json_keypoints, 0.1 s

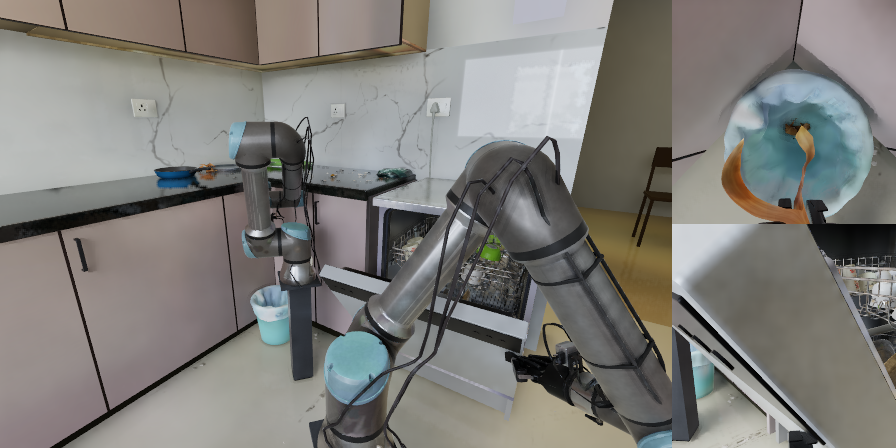R 447 -293 540, -9 95 -30, 100 9 -1, 0. L -107 671 536, 1 7 -100, 99 -13 0, 12. Camera -158 -838 1115, 24 92 -30, 97 -26 0
{"right": {"points": [458.0, -407.2, 575.1, 437.5, -294.0, 539.6, 457.4, -292.2, 539.5]}, "left": {"points": [-108.3, 662.8, 656.0, -91.1, 668.7, 536.3, -122.4, 672.8, 536.2]}}

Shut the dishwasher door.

{"right": {"points": [514.2, -348.8, 651.5, 500.9, -237.7, 607.1, 520.9, -237.1, 607.0]}, "left": {"points": [-86.6, 679.7, 548.1, -72.1, 686.3, 428.7, -92.0, 688.4, 428.1]}}
